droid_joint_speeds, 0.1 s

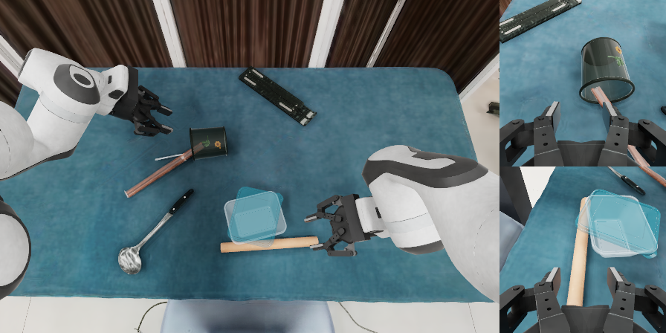R joints 2 9 -10 -148 62 126 155, 387 -176 93, -3 70 -71, 99 14 9, 53. L joints 18 41 -14 -93 -41 125 72, 690 193 119, 7 -66 -75, -99 -11 1, 48. Camera 212 -21 868, 41 -1 -91, -2 -100 0

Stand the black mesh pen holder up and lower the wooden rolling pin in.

[-0.02, 0.00, 0.01, 0.00, 0.00, 0.00, 0.00, 0.37, 0.00, 0.00, 0.00, 0.00, 0.00, 0.00, 0.00, 0.43]
